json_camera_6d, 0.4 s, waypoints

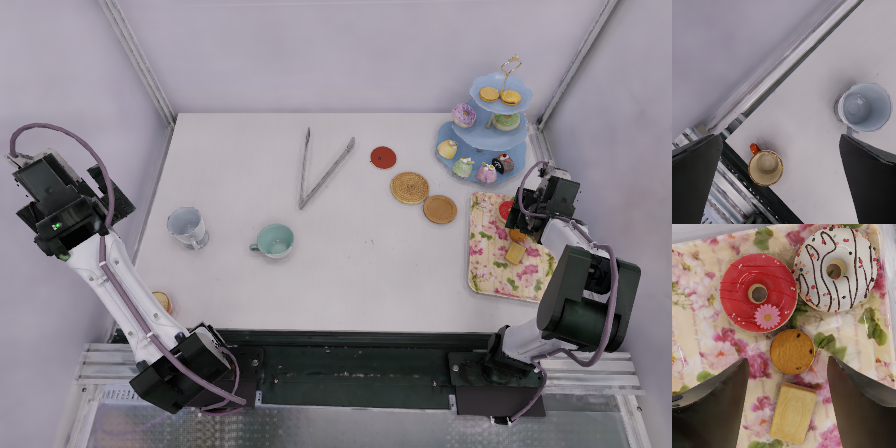R 469 -3 1004, 24 -19 95, 95 27 -18, 55. L -457 -8 758, -54 -15 83, 70 -62 35, 86. Camera 941, -2 -50 -86
{"right": {"position": [0.469, -0.003, 1.004], "rotation": [0.224, -0.943, -0.245, 0.946, 0.271, -0.179], "gripper": 0.055}, "left": {"position": [-0.457, -0.008, 0.758], "rotation": [-0.461, -0.772, -0.438, 0.705, -0.618, 0.348], "gripper": 0.086}}

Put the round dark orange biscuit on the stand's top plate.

{"right": {"position": [0.474, 0.026, 1.044], "rotation": [0.219, -0.940, -0.261, 0.946, 0.270, -0.179], "gripper": 0.055}, "left": {"position": [-0.458, -0.008, 0.758], "rotation": [-0.462, -0.772, -0.436, 0.704, -0.618, 0.349], "gripper": 0.086}}
